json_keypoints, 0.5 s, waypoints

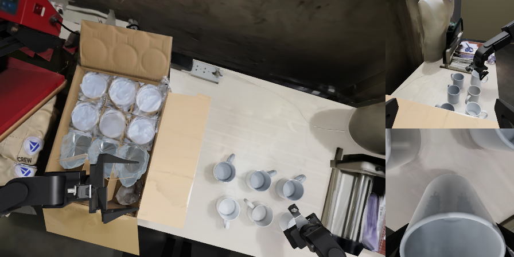R 246 -404 116, 0 2 -100, 69 -72 -1, 82. L 298 141 521, 27 -95 -17, -96 -27 0, 99. Camera 375 20 1127, 13 4 -99, 24 -97 0
{"right": {"points": [245.8, -406.3, 235.7, 210.9, -367.3, 116.2, 281.7, -441.2, 115.2]}, "left": {"points": [265.7, 254.6, 541.5, 240.4, 124.7, 520.4, 355.2, 157.0, 520.7]}}

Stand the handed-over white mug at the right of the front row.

{"right": {"points": [245.9, -413.3, 208.4, 215.2, -381.6, 88.5, 274.8, -446.0, 88.3]}, "left": {"points": [263.9, 254.3, 540.5, 239.5, 123.8, 520.7, 354.7, 157.4, 520.9]}}
